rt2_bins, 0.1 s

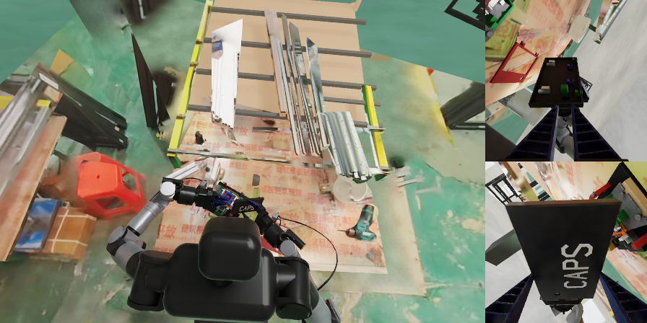R 314 -71 189, 73 63 -26, -51 24 -83, 90. L 330 26 225, 2 -96 -29, 50 -24 83, 20. Camera 10 -49 1379, 42 1 -91, 5 -100 1

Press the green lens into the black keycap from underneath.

0 133 135 122 136 146 140 65 130 143 128 132 117 129 165
